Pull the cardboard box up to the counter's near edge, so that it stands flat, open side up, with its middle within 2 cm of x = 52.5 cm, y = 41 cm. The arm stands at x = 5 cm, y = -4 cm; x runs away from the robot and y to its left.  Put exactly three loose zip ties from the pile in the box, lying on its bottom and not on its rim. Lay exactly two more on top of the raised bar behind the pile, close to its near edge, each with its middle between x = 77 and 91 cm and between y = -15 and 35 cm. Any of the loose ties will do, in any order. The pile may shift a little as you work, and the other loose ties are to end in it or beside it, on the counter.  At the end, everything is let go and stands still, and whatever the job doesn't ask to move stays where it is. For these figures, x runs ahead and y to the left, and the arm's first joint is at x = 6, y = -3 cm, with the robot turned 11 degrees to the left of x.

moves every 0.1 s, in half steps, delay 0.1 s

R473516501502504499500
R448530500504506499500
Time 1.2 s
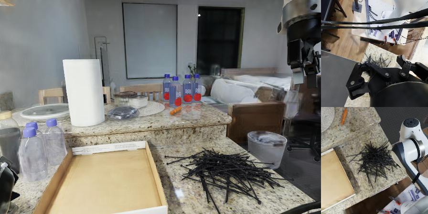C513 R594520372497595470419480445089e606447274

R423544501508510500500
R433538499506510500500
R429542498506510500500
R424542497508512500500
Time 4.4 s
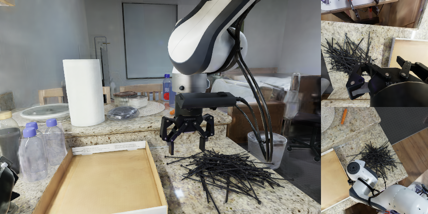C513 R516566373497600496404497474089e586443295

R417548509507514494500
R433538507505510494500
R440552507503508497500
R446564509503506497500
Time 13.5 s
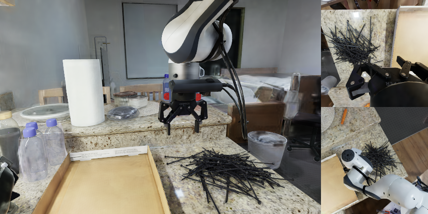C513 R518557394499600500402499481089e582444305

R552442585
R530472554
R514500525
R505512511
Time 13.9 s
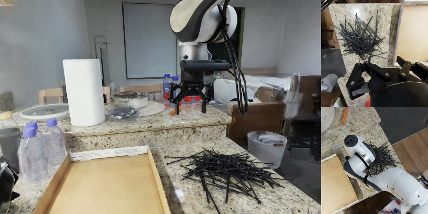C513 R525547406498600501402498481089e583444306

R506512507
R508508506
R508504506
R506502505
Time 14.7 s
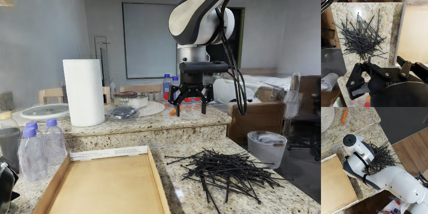C513 R525548407500600500402500480089e582444308

hold
hold
hold
R516520504500486500460
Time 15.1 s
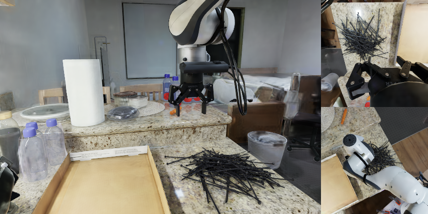C513 R526548407501600500402501480089e582444308

R531542508500470500460
R545562512501454502460
R553578516501446502460
R555582517501444504460
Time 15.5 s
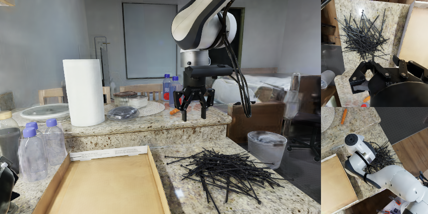C513 R529553408501600499405501468063e582444310

R555582517503442503460
R555580517503442503464
R557578517503440503473
R541554513503456503483
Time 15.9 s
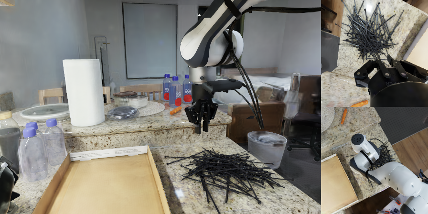C513 R537564410501600498417500444027e582445313

R539550512503460503492
R535544513503462503500
R534544511506462505500
R528534511506472505500
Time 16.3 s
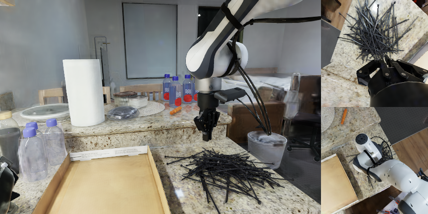C513 R542571412502600498429500430014e581446317

R527530509505476503500
R523526508503478503500
R523524508503478503500
R521524508503480503500
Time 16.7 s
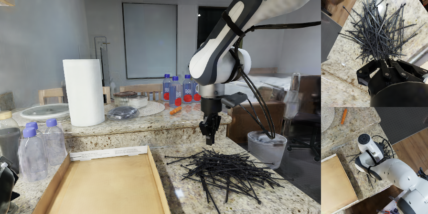C513 R545575412502600498437500422014e581447319

R521524507506482505500
R519522507506482505500
R518522505506484505500
R518518505503486503500
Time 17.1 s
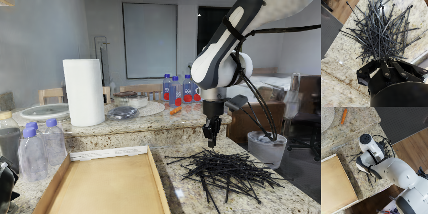C513 R547578413502600498443500418014e581447320

R514514504503488503500
R512508505503492503500
R508506506506494505500
R508504506506494505500
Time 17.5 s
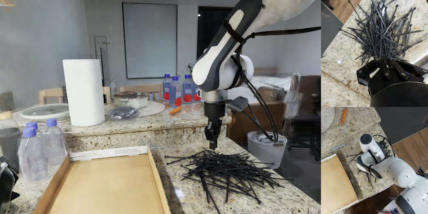C513 R548580413502600498446499416014e580448321

R507504504506496505500
R509504502504496505500
R508504500
hold
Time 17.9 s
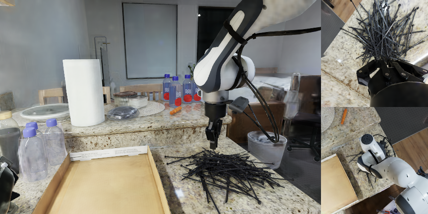C513 R549580414501600500447500415014e581448321

R495498497
R490496495
R490494495
R494494495
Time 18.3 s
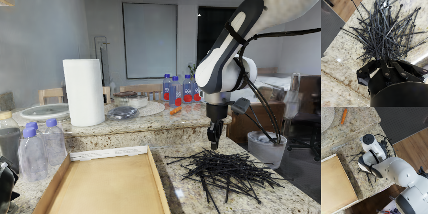C513 R550581414500600500448500415014e581448321

R499496498
R502496499
R504498499
hold
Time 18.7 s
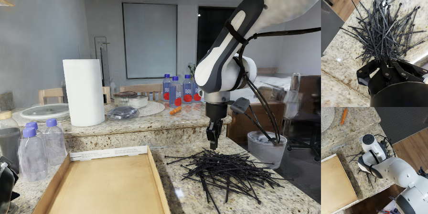C513 R549580414499600500448500415014e581447321

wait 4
R505518496
R508532493499502498500
R510542493499504498500
R512546497
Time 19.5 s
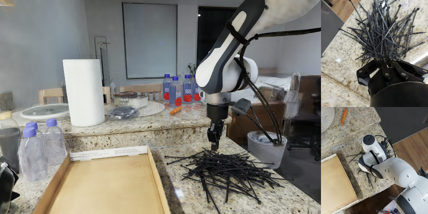C513 R550582412500600500447499415014e581447321

R509544502502506499500
R508538506502506499500
R506534507502506499500
R505530509502506499500
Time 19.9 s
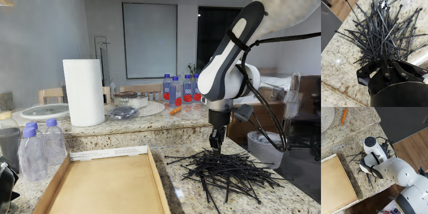C513 R551586411500600499447499415014e581448322

R505530509502506499500
R504530507502506499500
R504526507502506499500
R503520510502506499500
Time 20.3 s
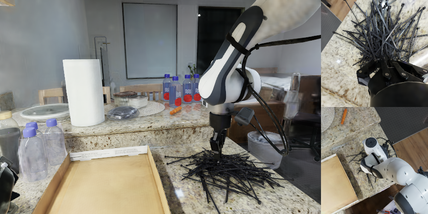C513 R552589410500600500446499416014e580449324

R501514510
R501512510
R501512510
R501512510
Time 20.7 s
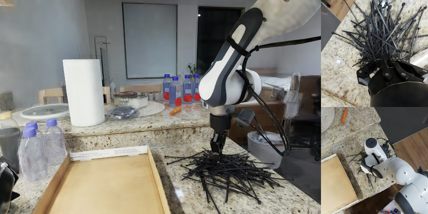C513 R552590410500600500446500416014e580449324

R500510508
R500508506
R499506504
R497502505
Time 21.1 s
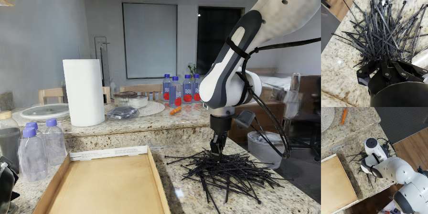C513 R553591411499600500444500417014e580449325

R497498505
R495496506
R497496503
R498496501
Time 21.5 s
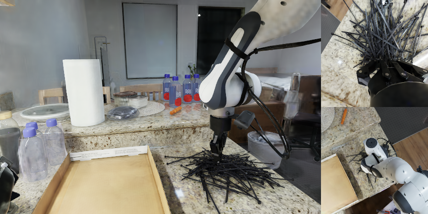C513 R552592412499600501444500417014e580449326

R500498500
hold
hold
hold
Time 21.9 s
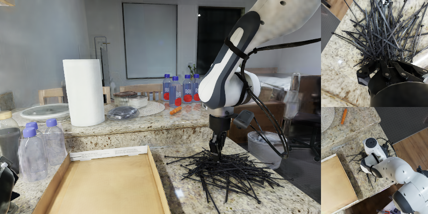C513 R552591412499600501444500417014e579449326

hold
R501500498498500499486
R501500498498500499486
R501500498498500499489
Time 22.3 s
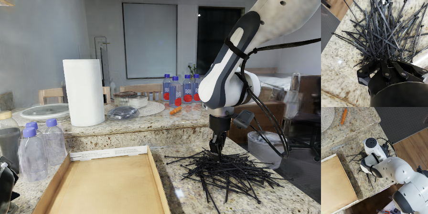C513 R552591412500600501444500417008e579449326

hold
hold
hold
R500478500
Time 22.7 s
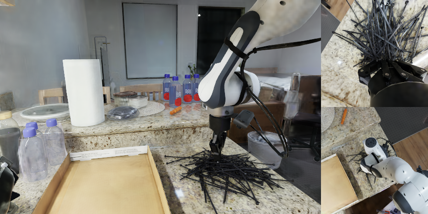C513 R552591412500600500444500417004e579449326

R500456500
R485434498
R471416492
R441406482502502501497
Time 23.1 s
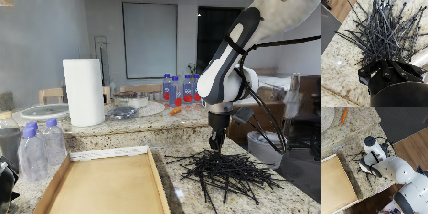C513 R551587412501600499444499417004e580449324

R418404474
R401406468502504501497
R395410468502506501497
R428436475
